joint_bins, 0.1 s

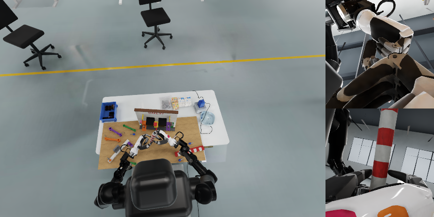R joints 15 -8 53 84 -64 19 21, 319 39 329, -37 84 39, 92 29 25, 25, tips -25 121 189, -26 168 195, -32 130 140, -50 131 137, -69 135 136. L joints 6 8 -60 -91 76 -9 -27, 322 46 294, -1 -94 34, 97 8 23, 25, tips 25 124 189, 26 170 195, 33 132 138, 50 134 137, 68 137 134. Camera 8 -25 1314, 49 -1 -87, -2 -100 0

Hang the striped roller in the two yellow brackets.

128 128 128 128 130 128 126 66 128 128 128 128 128 128 128 128 128 128 128 128 128 128 128 128 128 128 128 128 128 128 0 128 128 128 128 128 128 128 128 128 128 128 128 128 128 128
